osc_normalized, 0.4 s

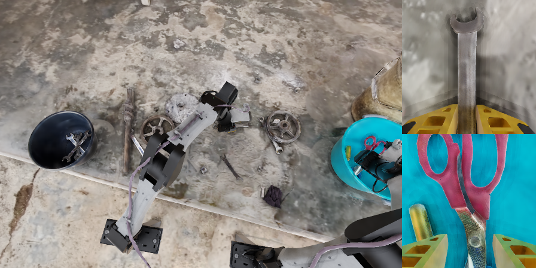R 394 -598 53, 48 -30 -83, -54 -84 -1, 37. L 479 -81 13, 10 -47 -88, -98 -22 0, 14. Camera 147 1 753, 34 6 -94, 16 -99 0

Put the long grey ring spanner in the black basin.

[-0.002, 0.003, 0.303, 0.006, 0.004, 0.001, 0.20, 0.016, 0.000, 0.138, 0.013, 0.000, 0.000, 1.00]
